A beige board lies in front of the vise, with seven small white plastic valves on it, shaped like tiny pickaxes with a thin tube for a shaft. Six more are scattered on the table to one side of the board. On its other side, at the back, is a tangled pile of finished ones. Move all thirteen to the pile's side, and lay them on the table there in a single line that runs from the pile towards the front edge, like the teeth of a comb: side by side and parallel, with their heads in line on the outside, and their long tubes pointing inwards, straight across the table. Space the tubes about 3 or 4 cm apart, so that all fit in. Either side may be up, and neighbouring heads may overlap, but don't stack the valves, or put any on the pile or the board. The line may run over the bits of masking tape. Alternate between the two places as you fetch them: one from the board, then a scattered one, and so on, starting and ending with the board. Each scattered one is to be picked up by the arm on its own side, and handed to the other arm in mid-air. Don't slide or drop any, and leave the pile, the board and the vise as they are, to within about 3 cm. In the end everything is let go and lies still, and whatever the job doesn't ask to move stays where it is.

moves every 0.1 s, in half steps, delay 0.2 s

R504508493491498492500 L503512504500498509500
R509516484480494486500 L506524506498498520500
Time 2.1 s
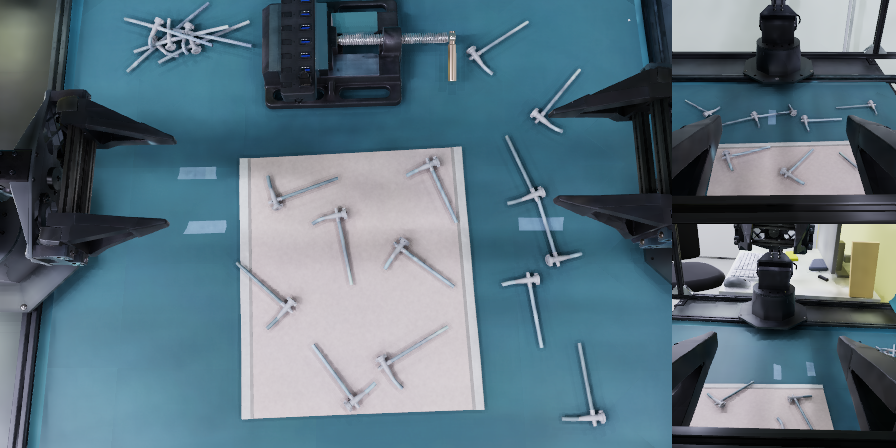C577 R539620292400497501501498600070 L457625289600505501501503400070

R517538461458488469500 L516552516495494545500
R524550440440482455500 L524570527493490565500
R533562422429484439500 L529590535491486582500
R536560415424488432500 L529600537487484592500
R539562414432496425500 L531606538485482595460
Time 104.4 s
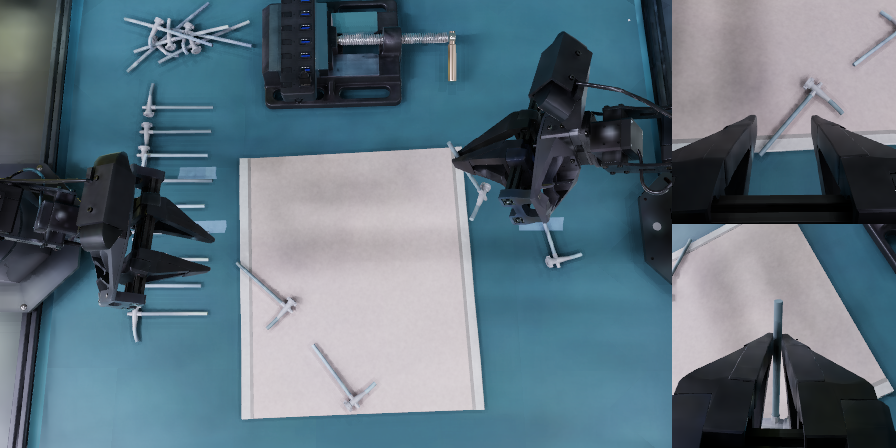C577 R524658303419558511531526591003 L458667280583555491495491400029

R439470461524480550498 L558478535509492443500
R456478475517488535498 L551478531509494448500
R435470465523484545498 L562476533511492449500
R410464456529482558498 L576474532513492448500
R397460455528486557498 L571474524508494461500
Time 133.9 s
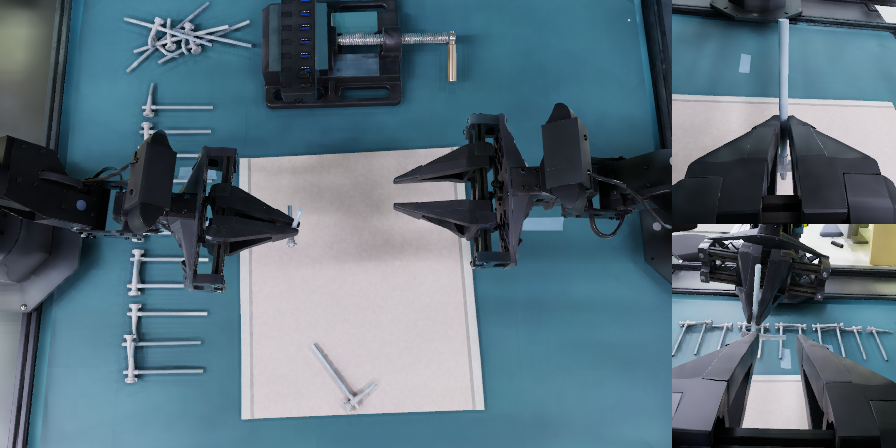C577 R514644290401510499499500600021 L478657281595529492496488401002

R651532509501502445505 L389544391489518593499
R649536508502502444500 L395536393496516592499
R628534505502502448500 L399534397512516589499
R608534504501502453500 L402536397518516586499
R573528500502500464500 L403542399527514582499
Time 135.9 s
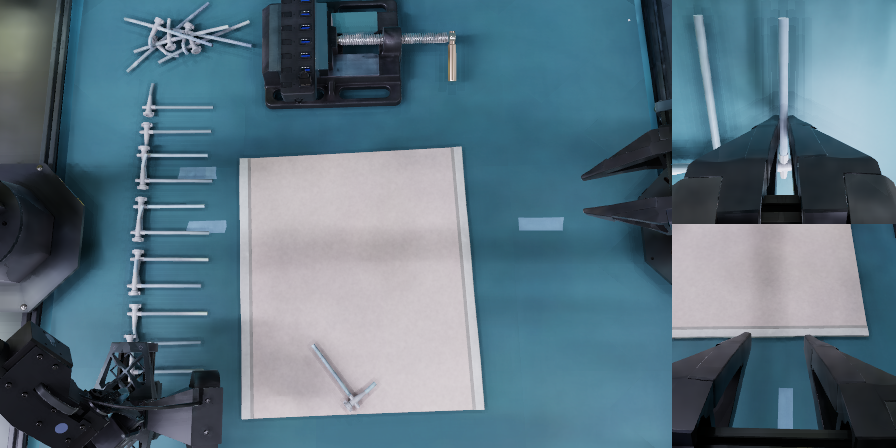C577 R556649291418557501500499600030 L435695235500600500498500400002

L488506509
L488506509504500505499
L489504508
L494502503
L496502503
L497502501
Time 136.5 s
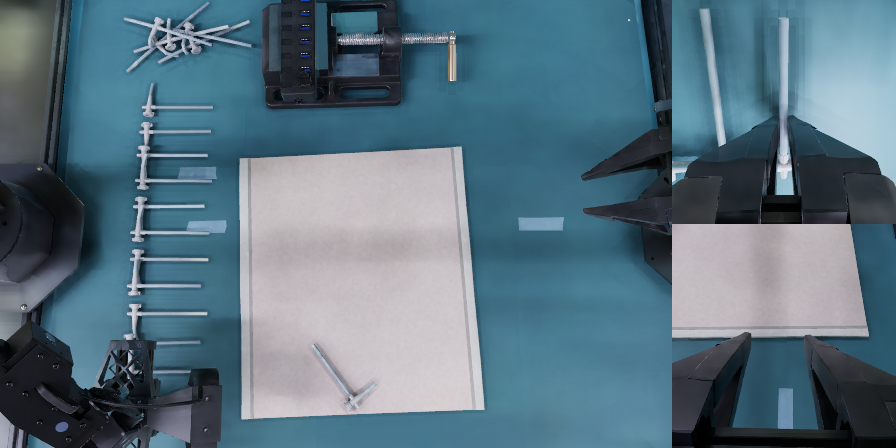C577 R556649291418557501500499600030 L434696236498600501498501400002

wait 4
L497500501500500500520
L499500502500500500520
L501498498500500500513
L504498497
L504498497
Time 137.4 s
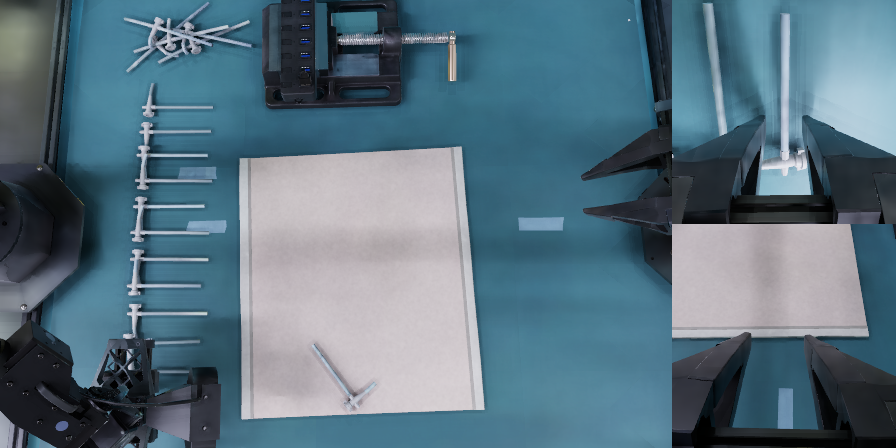C577 R556649291418557501500499600030 L433696237497600502498502400020

L504498497
L502498497
L506482497
L507468499500496500500
L531442497499470497500
L557422497497444496500
L584426502496418495500
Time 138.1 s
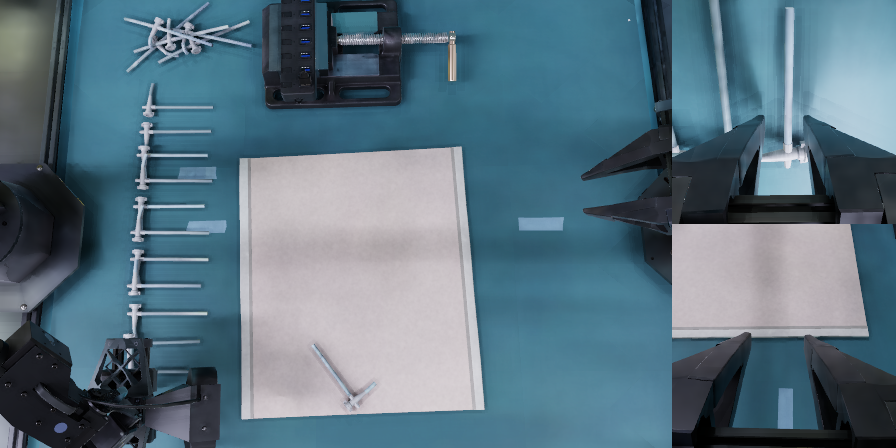C577 R556649291418557501500499600030 L433693237496600504503504400020

L603436508498400495500
L612454508498392495500
L612470508499394497500
L615478508499394497510
L616484510499392497510
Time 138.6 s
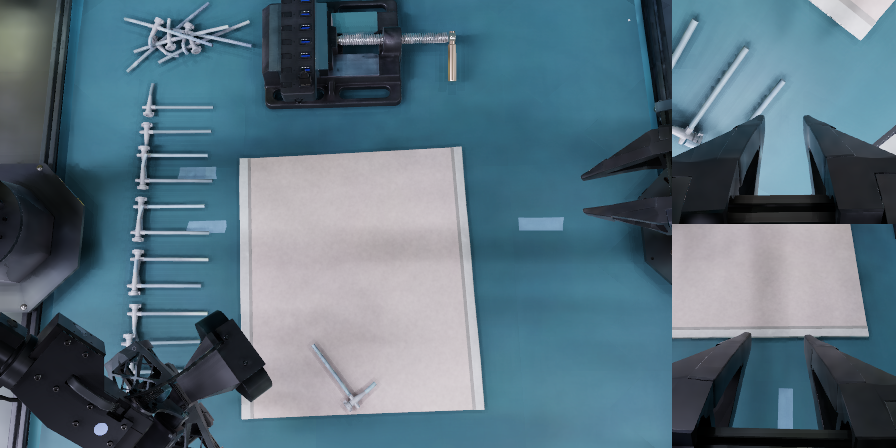C577 R556649291418557501500499600030 L450682237497600502565503424020

L616488510499394497505
L616492510499394497500
L618492511499396497500
L618494511499398497500
L603494512499412497500
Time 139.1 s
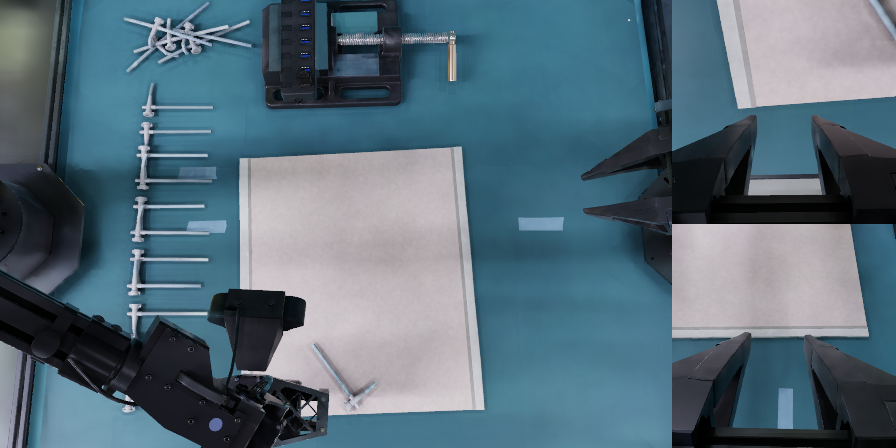C577 R556649291418557501500499600030 L473681237497600501600503500029

L590494512499424497500
L564490509499448497500
L544486507497466496500
L528484504497484496500
L518484505497492496500
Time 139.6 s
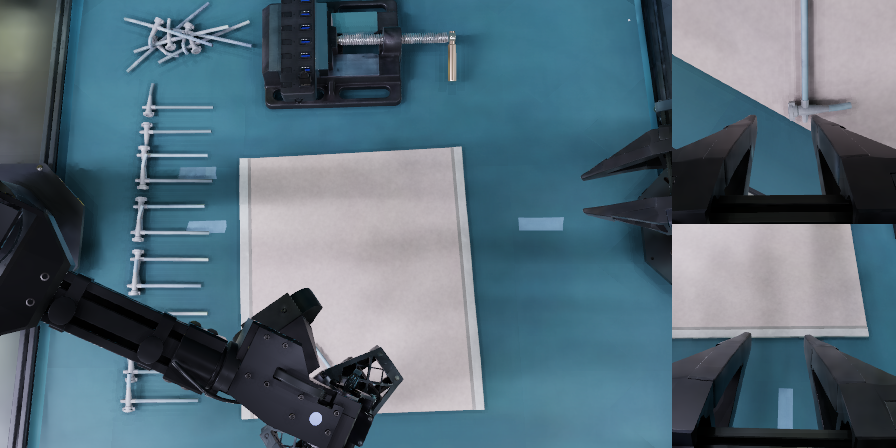C577 R556649291418557501500499600030 L491683237497600501581502558029

L512484507
L510482506
L510482506
L509484508
L509486505
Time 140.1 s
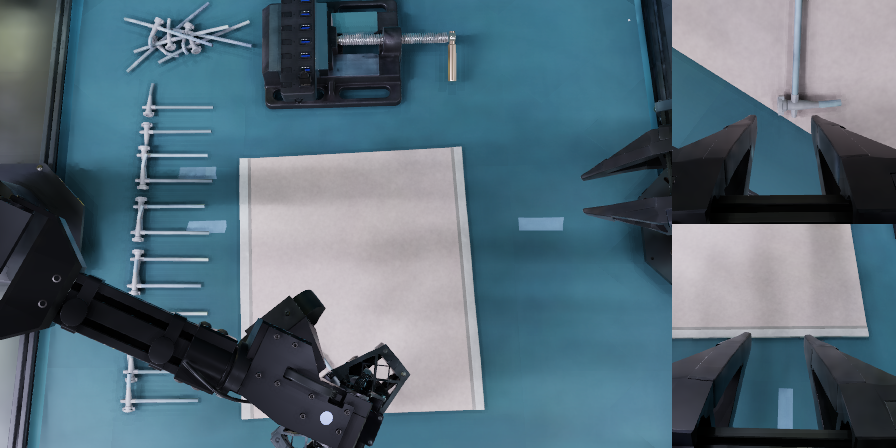C577 R556649291418557501500499600030 L492683237497600500580502560029

L505488503
L503490499
L501490498
L502490501
L500494500
L501492498
L501494498
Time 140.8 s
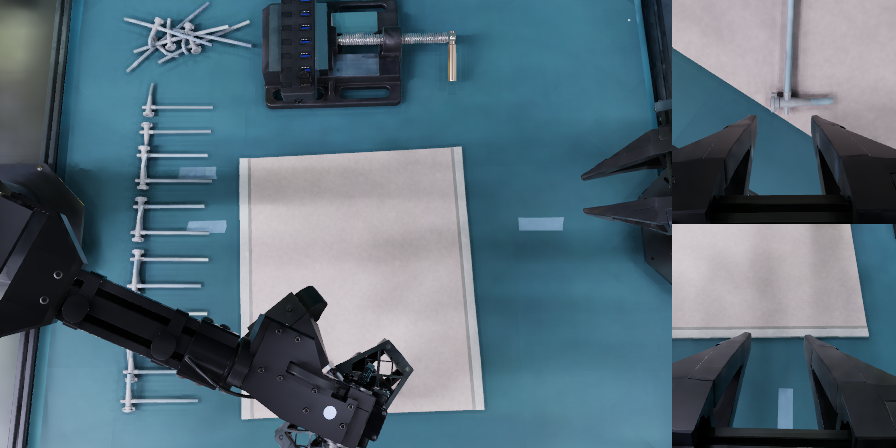C577 R556649291418557501500499600030 L493682238497600500579502561029

hold
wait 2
L495512504
L494524510500502500500
L488548516501504503500
L487566523
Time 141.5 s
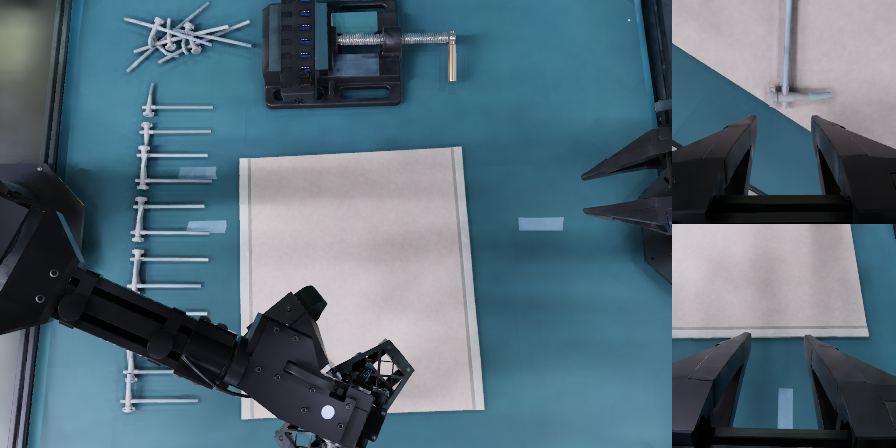C577 R556649291418557501500499600030 L494682238499600499579501561029

L486568520501504503500
L487566515503504504500
L488556509503502504500
L488554509503502506500
L486548508504502509500
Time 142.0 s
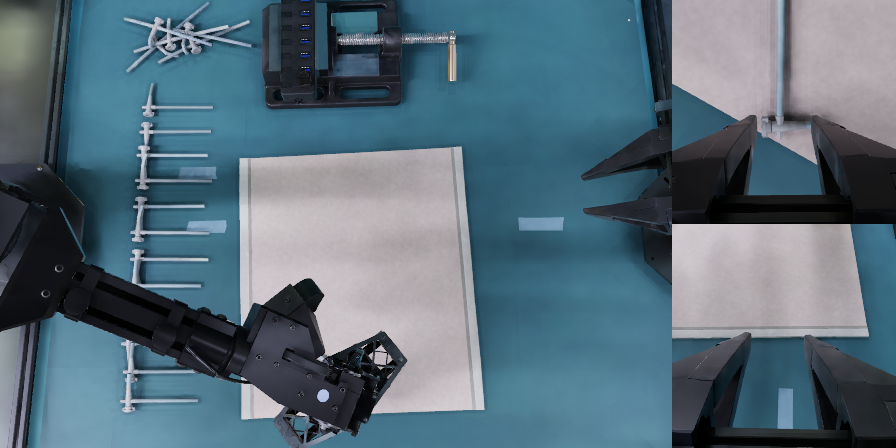C577 R556649291418557501500499600030 L493690240501600498580500560029

L487542507504502509500
L487536507503502506500
L489530508503502506500
L487530507503502506500
L489528508503502506500
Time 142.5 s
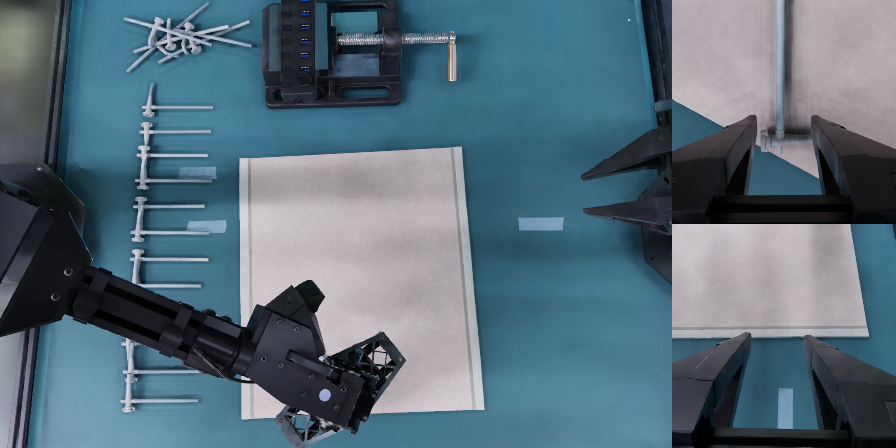C577 R556649291418557501500499600030 L493693240501600498580500559029

L486528508503502506500
L489522508503500506500
L495514504
L498508503
hold
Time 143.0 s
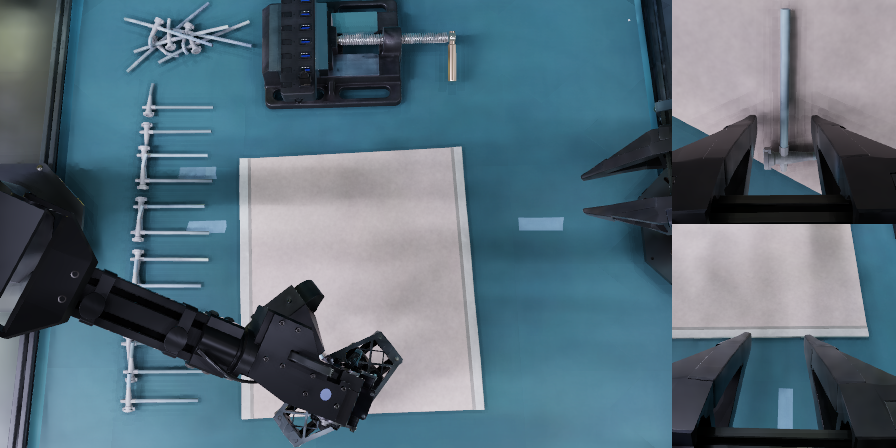C577 R556649291418557501500499600030 L492696241499600500581501559029

hold
L499502502500500500470
L499502502500500500470
L501502503500500500484
hold
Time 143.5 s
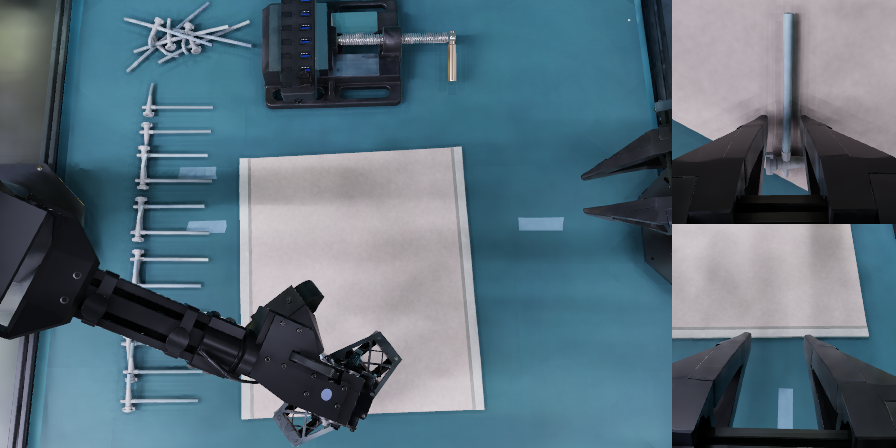C577 R556649291418557501500499600030 L491696241498600500581502559009

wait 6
L497484501
L496468500500504500499
L473434494500526500499
L453400482499550497499
L425394467497578494499
L399412455497598496499
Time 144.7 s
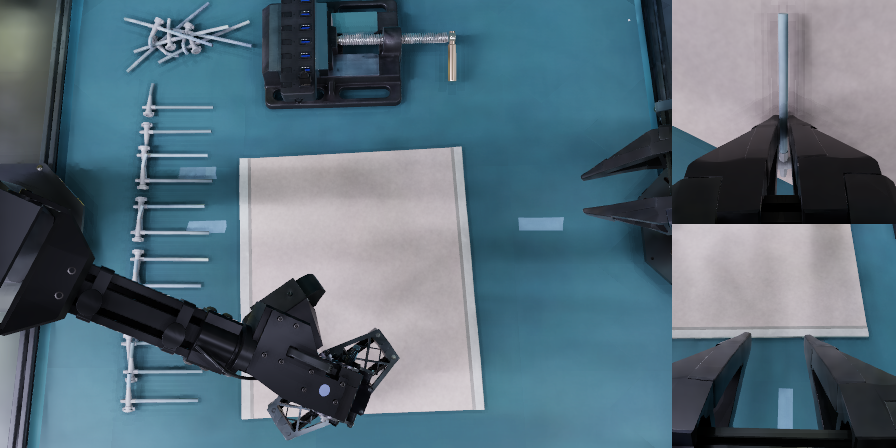C577 R556649291418557501500499600030 L489693243495600501586504551002

L386440450497608496499
L385456451497612496499
L386468454497612496499
L388478458497612496499
L388482458497614498499
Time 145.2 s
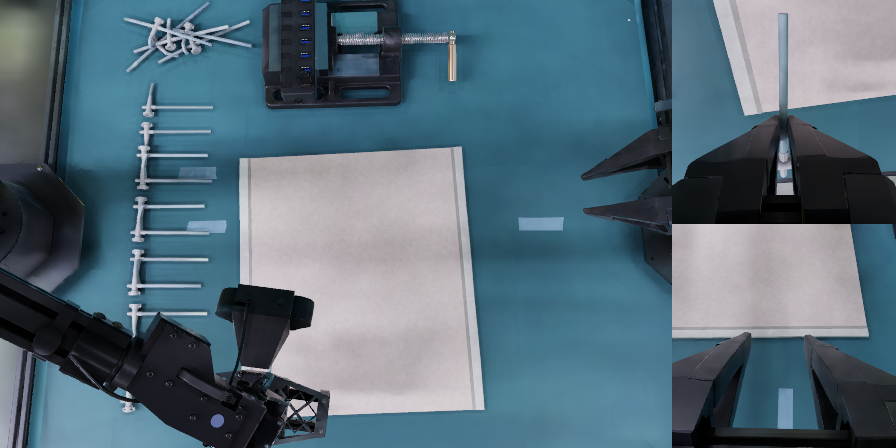C577 R556649291418557501500499600030 L465680237496600502594505467002

L390488459497614498499
L392494460497612498499
L396496460495610497499
L410504465497594498499
L424508468497578498499
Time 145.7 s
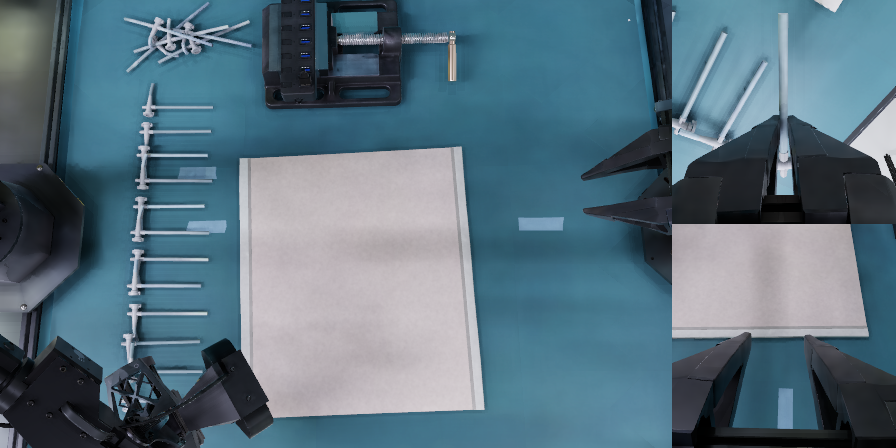C577 R556649291418557501500499600030 L445680231496600503541504409002

L452528480497548498499
L474544485497524498499
L490554490497508498499
L492562491
L493552492
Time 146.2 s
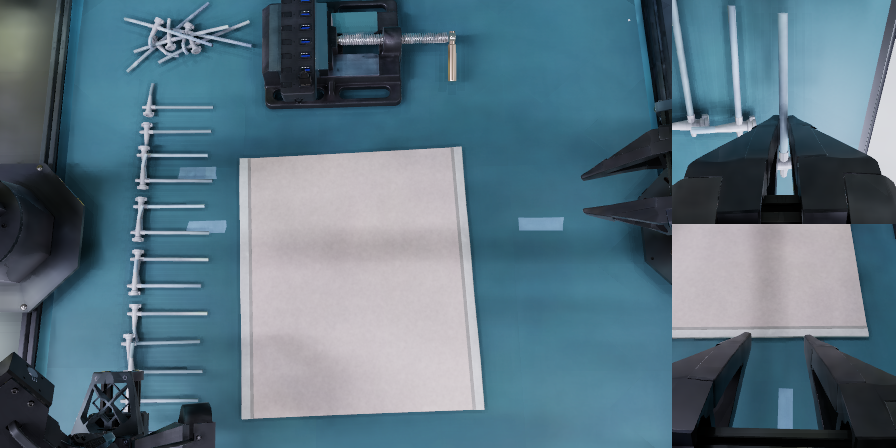C577 R556649291418557501500499600030 L435688228498600502499502400002

L493540492
L493526492
L492518493
L493510492
L493504492
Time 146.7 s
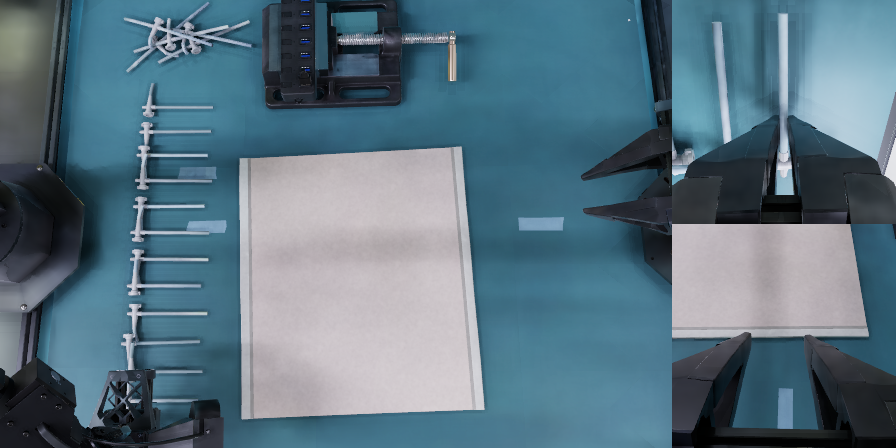C577 R556649291418557501500499600030 L434696228498600502499502400002

L493502492
L493500492
L493500492
L493500492
L495500493
L497500494
hold
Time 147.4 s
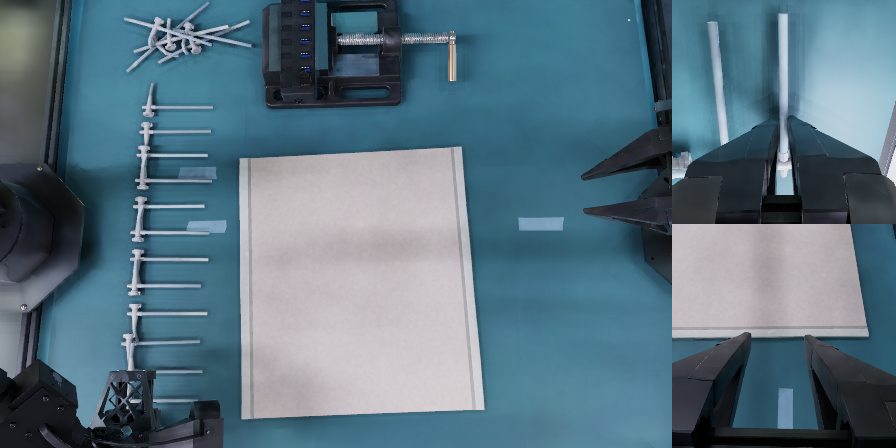C577 R556649291418557501500499600030 L434696228498600502499502400002

hold
hold
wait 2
L500498500500500500520
L500498500500500500520
L500498500500500500513
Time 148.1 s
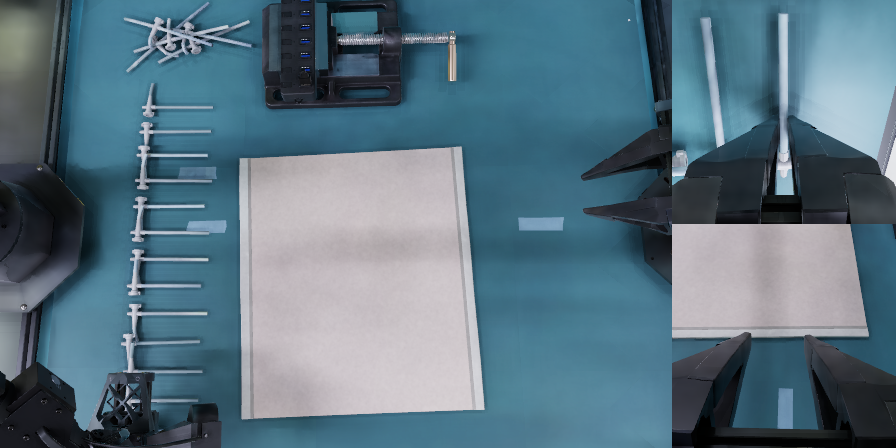C577 R556649291418557501500499600030 L433697227498600502498502400007

hold
hold
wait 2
L500482500
L500464500
L499418506
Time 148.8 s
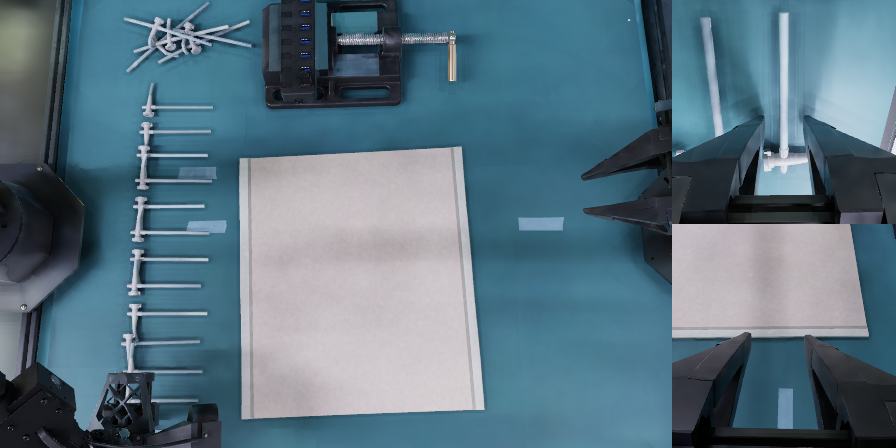C577 R556649291418557501500499600030 L433696228497600503498503400020

L498382515
L492378535497500496510
L488392553498500499510
L489430551498498499505
L491462548
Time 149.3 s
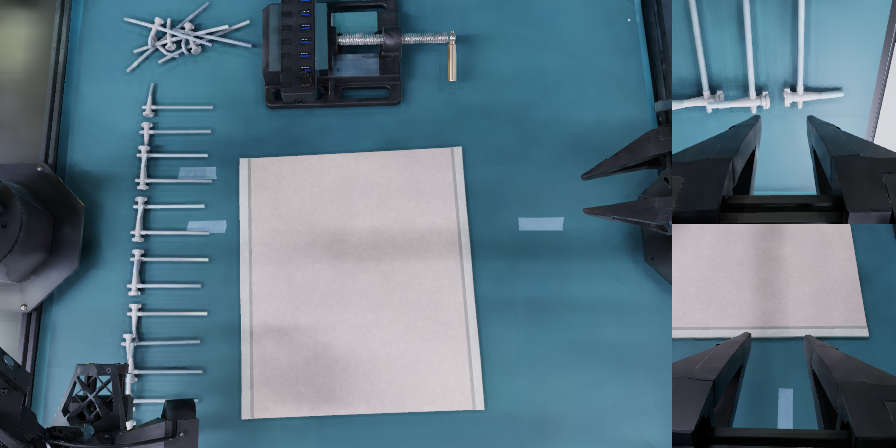C577 R556649291418557501500499600030 L431676232498600502496502400029

L495488529
L497498517
L500502509
L501502507
L501502507
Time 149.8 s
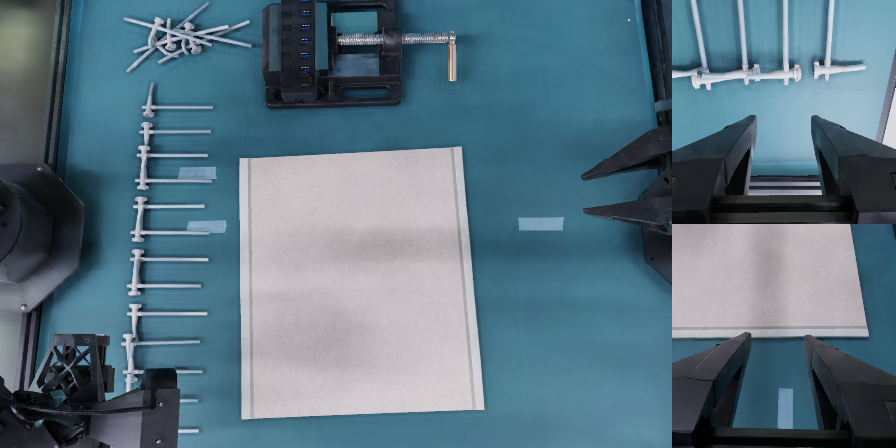C577 R556649291418557501500499600030 L430671237498600501497501400029

L501502507
L503502506
L502500505
hold
hold
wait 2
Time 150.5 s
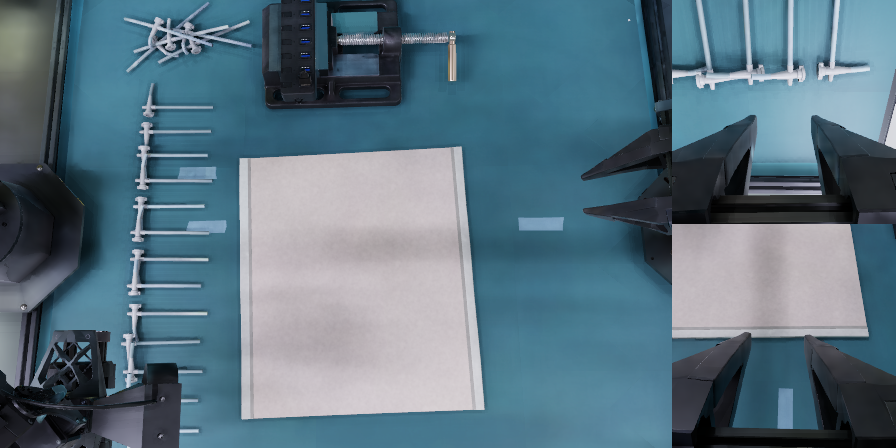C577 R556649291418557501500499600030 L430671238498600501497501400029

hold
hold
hold
hold
hold
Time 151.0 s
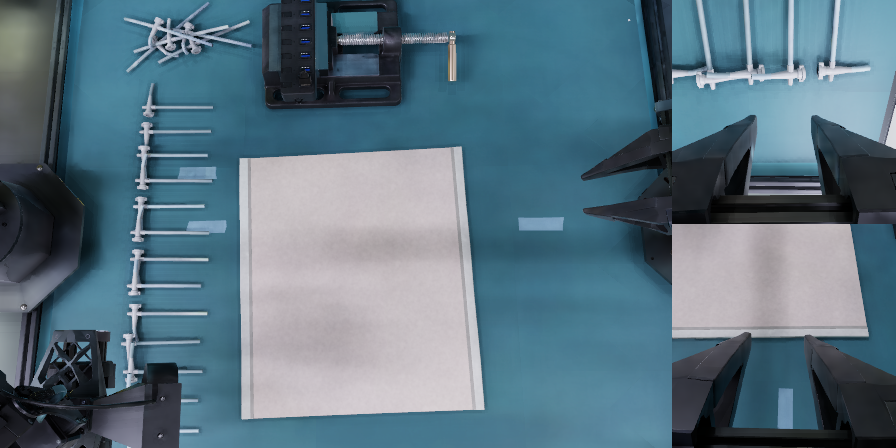C577 R556649291418557501500499600030 L430671238498600502497501400029

hold
hold
hold
hold
hold
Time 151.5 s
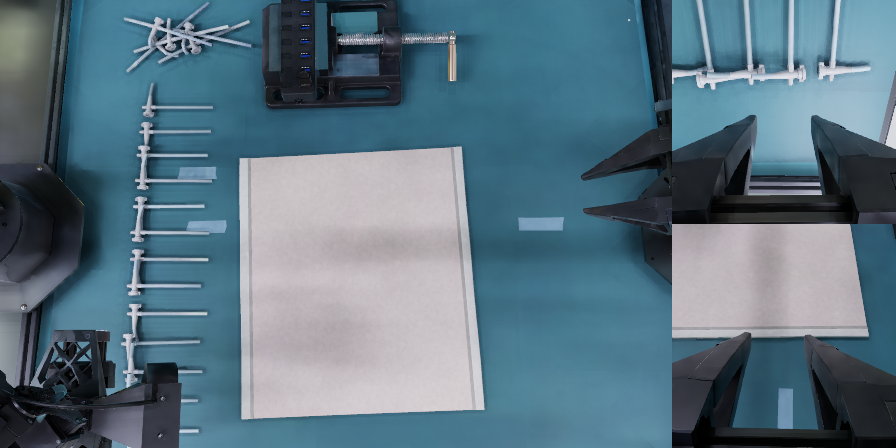C577 R556649291418557501500499600030 L430671238498600502497501400029

done
